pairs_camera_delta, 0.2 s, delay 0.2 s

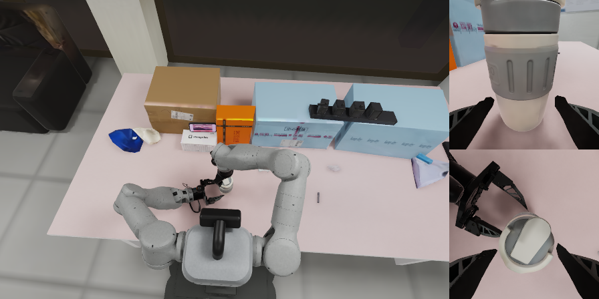R 3 151 1288, 0 49 87, 62 -68 39, 82. L -22 219 1391, 94 -15 31, 29 83 -48, 82. Camera 1358, 0 -50 -87

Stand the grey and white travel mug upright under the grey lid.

R: position x=+36 y=-12 z=-28 rotation rx=-0.2 ry=+0.0 rz=+0.0 grip=+1 | L: position x=-35 y=+3 z=-17 rotation rx=+0.1 ry=+0.3 rz=+0.1 grip=+1
